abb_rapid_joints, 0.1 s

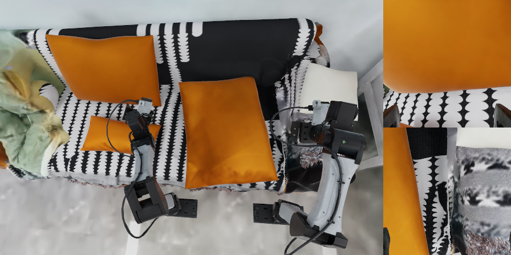R joints -13 78 98 -83 -7 -10, 281 -275 304, 47 1 -88, -2 -100 -3, 98. L joints 21 84 48 15 -5 39, 413 407 203, 84 42 -35, 13 -78 -61, 77. Camera -5 21 1067, 35 13 -93, 7 -99 -12
T_ROB_R: MoveAbsJ [-13.3,78.1,97.8,-82.8,-6.8,-10.2], vmax, fine, tool0;
T_ROB_R: g_MoveTo 98.2;
T_ROB_L: MoveAbsJ [21.4,83.6,47.6,15.2,-5.0,39.0], vmax, fine, tool0;
T_ROB_L: g_MoveTo 76.8;

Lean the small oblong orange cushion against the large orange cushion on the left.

T_ROB_L: MoveAbsJ [18.2,75.8,41.4,15.1,-14.0,46.7], vmax, fine, tool0;
T_ROB_L: g_MoveTo 88.8;
